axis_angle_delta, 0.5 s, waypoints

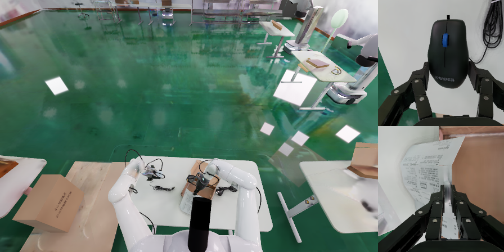R 403 -16 140, -2 26 -97, 88 -46 -14, 9. L 558 328 126, 31 -6 -95, -93 18 -31, 56. Camera -68 36 1406, 68 0 -73, 0 -100 1

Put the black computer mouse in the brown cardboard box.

right position: 7.3 -3.7 -7.1; rotation: -0.44 -0.90 0.02 15.7; gripper: 0.0
left position: 0.0 0.0 0.0; gripper: 1.5
